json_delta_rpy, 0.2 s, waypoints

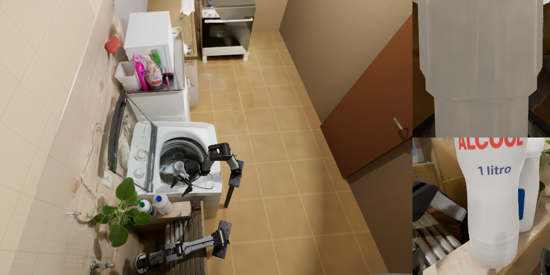R 349 45 606, 36 93 -7, 93 -36 -6, 94. L 434 462 134, 9 -3 -100, 47 -88 7, 55. Camera 59 395 1939, 14 -50 -85, -96 -27 0

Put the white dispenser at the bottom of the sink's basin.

{"right": {"position": {"x": 8.5, "y": 0.2, "z": 8.5}, "rotation": {"roll": 1.8, "pitch": -3.3, "yaw": -3.5}, "grip": 0.97}, "left": {"position": {"x": -24.9, "y": -1.8, "z": -26.8}, "rotation": {"roll": 1.8, "pitch": 4.0, "yaw": 1.1}, "grip": 0.40}}
